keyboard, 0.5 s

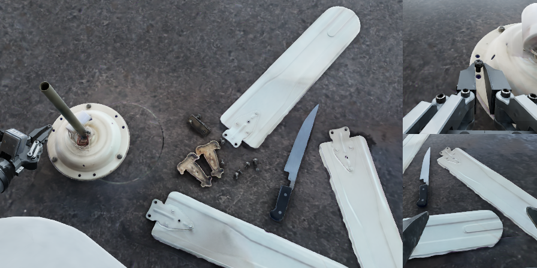R 256 964 31, 36 60 72, 89 3 -46, 101. L -353 1093 420, 39 49 78, 89 0 -45, 10. Camera 1172, 0 94 35, 100 0 0

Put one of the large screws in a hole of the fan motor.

L> d1 f10 s1 x10
